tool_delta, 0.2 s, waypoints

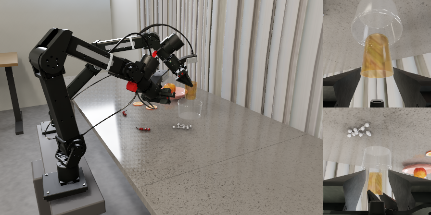R 11 341 994, 50 63 60, -80 7 60, 36. L 122 305 1138, 66 75 -2, 3 0 100, 55. Camera 457, 0 34 94, 100 0 0

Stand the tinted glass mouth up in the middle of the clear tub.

R499500499501499500501 L503500502500501500459
